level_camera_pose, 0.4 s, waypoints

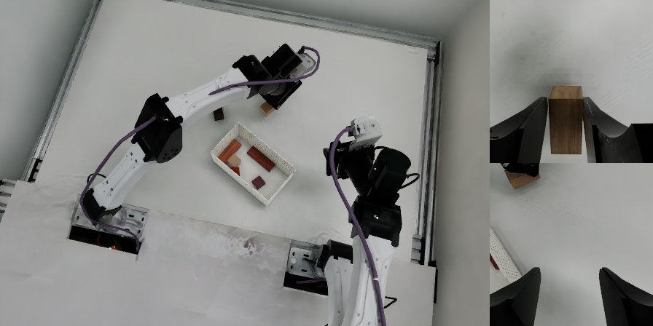R 227 793 256, -22 48 85, 97 1 24, 52. L 99 930 455, 39 86 33, 66 -1 -75, 29. Camera 998, 0 96 27, 100 0 0
R557698314478548585597501524052 L525733364539586533566499425029

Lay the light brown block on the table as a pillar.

L525734366538586533566500425013
